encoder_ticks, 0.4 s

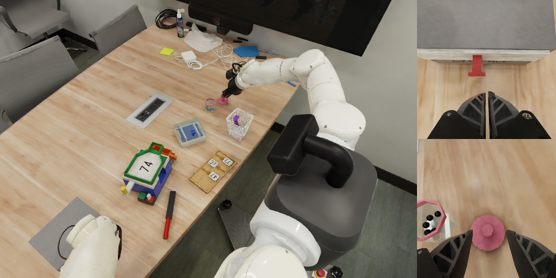R joints -6 -25 -36 -55 108 20 6, 509 -572 61, 56 -10 -83, -17 -98 0, 39. L joints -25 -29 54 -104 -133 25 35, 441 313 97, 34 1 -94, 2 -100 -1, 3. Camera 31 322 956, 34 -52 -78, -83 -56 1
1980,1767,1644,1427,3272,2276,2122,39,1767,1722,2667,870,535,2335,2441,3

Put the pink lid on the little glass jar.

1915,1696,1646,1536,3302,2258,2166,39,1764,1736,2643,738,493,2242,2564,11
